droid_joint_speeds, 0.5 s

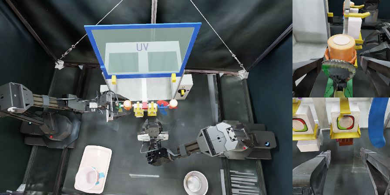R joints 18 37 5 114 -88 -46, 64 -27 83, 94 7 -33, 7 -100 1, 45. L joints 26 -6 65 22 -45 -12, 114 101 148, 16 -95 -27, -99 -17 1, 61. Camera -192 -4 1000, 39 2 -92, 6 -100 1

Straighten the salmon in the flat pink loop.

[-0.02, 0.00, 0.02, -0.02, 0.02, 0.01, 0.29, 0.00, 0.00, 0.00, -0.01, 0.01, 0.00, 1.00]
